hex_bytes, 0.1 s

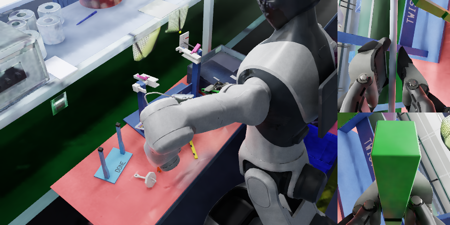R 173 952 1121, -99 -4 -14, -4 -84 54, 11. L -10 902 897, 2 29 96, 49 83 -27, 7. Camera 1140, 0 69 72, 100 0 0

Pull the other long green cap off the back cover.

7F27ED8127FB7ED853FFF7CE7F77D47ED7F47ADFFF
